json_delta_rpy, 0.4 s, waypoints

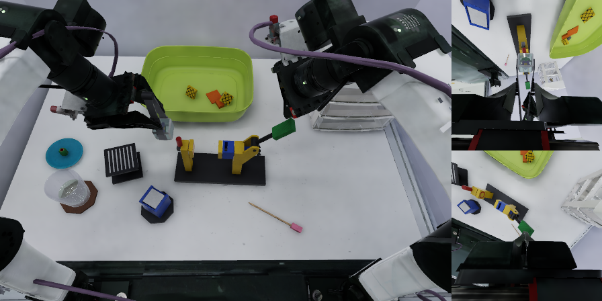R 326 -135 281, 46 24 -86, 47 -88 0, 0. L 319 136 270, 12 -38 -92, 99 -6 15, 42. Camera -3 6 704, 49 -3 -87, -1 -100 3

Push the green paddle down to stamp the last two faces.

{"right": {"position": {"x": -6.8, "y": 6.1, "z": -5.8}, "rotation": {"roll": -1.2, "pitch": 2.1, "yaw": -0.6}}, "left": {"position": {"x": 11.9, "y": -68.9, "z": 3.8}, "rotation": {"roll": -1.7, "pitch": 0.8, "yaw": 1.0}, "grip": 0.00}}
